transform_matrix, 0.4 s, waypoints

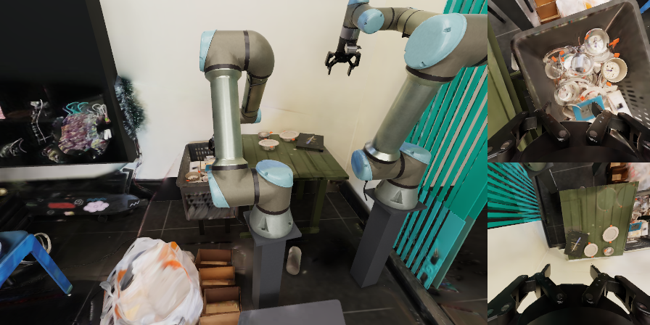R 460 -231 420, 30 -11 -95, 34 94 0, 88. L 568 336 -14, 0 0 -100, 50 87 0, 88. Camera -581 531 603, 84 -23 -49, -26 -96 0
right matrix: -0.893 0.340 0.295 0.460 0.324 0.940 -0.105 -0.231 -0.314 0.001 -0.950 0.420; gripper: 0.088
left matrix: -0.866 0.501 0.003 0.568 0.501 0.866 0.003 0.336 -0.001 0.004 -1.000 -0.014; gripper: 0.088

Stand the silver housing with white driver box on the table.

right matrix: -0.892 0.341 0.296 0.460 0.324 0.940 -0.106 -0.231 -0.314 0.001 -0.949 0.420
left matrix: -0.887 0.462 0.002 0.528 0.462 0.887 0.004 0.405 0.000 0.004 -1.000 -0.070
